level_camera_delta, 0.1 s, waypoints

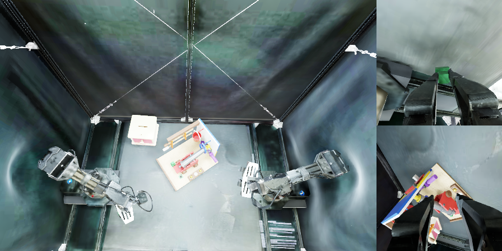R 271 1015 239, -11 90 42, -23 39 -89, 30. L -309 1178 87, -22 97 -10, 46 1 -89, 12. Camera 1248, 2 90 44, 100 -2 0

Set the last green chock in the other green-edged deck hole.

R500500500500499500501 L538484513501499496488
